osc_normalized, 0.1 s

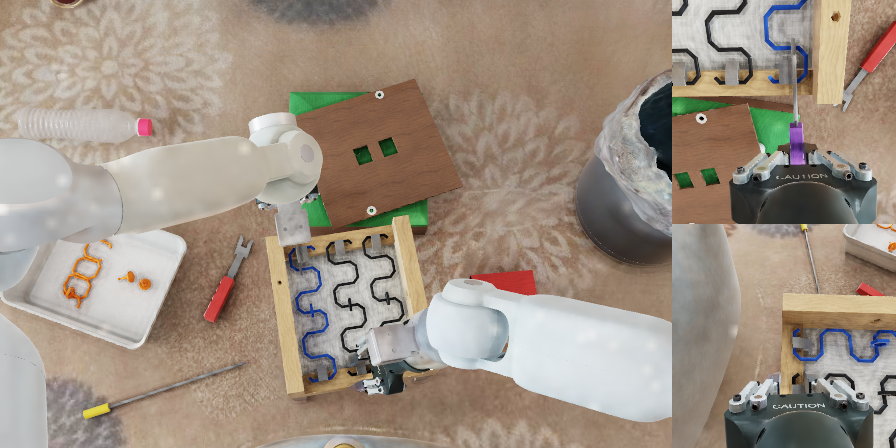R 271 -3 124, -10 44 -89, 97 24 1, 28. L 542 107 132, 22 5 -97, -23 97 0, 16. Camera 106 14 1238, 34 1 -94, 4 -100 0

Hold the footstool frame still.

[0.005, -0.002, 0.000, 0.000, 0.000, 0.000, 1.00, -0.034, -0.004, 0.002, 0.000, 0.000, 0.000, 0.99]
